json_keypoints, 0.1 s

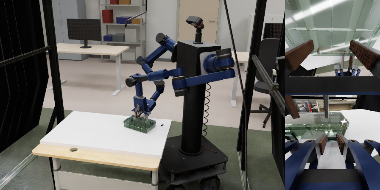R 364 -70 25, 73 55 -40, 60 -80 0, 27. L 379 13 50, -11 -9 -99, 60 -80 0, 75. Camera 980 1676 882, -32 -88 -34, -94 34 0
{"right": {"points": [275.7, -136.4, 72.6, 349.5, -51.3, 25.1, 377.5, -88.5, 24.9]}, "left": {"points": [393.1, 24.5, 168.7, 408.1, -24.6, 50.2, 350.5, 51.4, 49.8]}}

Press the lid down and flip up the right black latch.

{"right": {"points": [278.0, -135.5, 87.4, 350.4, -53.3, 33.7, 376.9, -88.4, 33.6]}, "left": {"points": [393.2, 24.5, 168.7, 408.2, -24.6, 50.3, 350.6, 51.5, 49.8]}}
